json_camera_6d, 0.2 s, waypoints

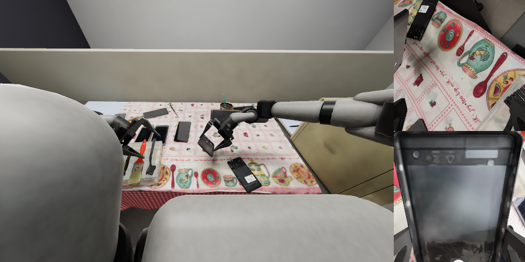R 47 48 518, -69 68 25, -71 -71 -2, 75. L -167 51 443, 77 59 25, -58 81 -12, 89. Base. Camera 508, 0 -71 -70
{"right": {"position": [0.047, 0.048, 0.518], "rotation": [-0.168, 0.189, -0.967, -0.706, -0.708, -0.016], "gripper": 0.075}, "left": {"position": [-0.167, 0.051, 0.443], "rotation": [0.273, 0.051, -0.961, -0.577, 0.808, -0.121], "gripper": 0.089}, "base": [0.000, 0.000, 0.000]}

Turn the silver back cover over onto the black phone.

{"right": {"position": [0.050, 0.049, 0.506], "rotation": [-0.175, 0.091, -0.980, -0.614, -0.789, 0.036], "gripper": 0.034}, "left": {"position": [-0.145, 0.046, 0.436], "rotation": [0.249, -0.028, -0.968, -0.487, 0.860, -0.150], "gripper": 0.090}, "base": [0.000, 0.000, -0.001]}
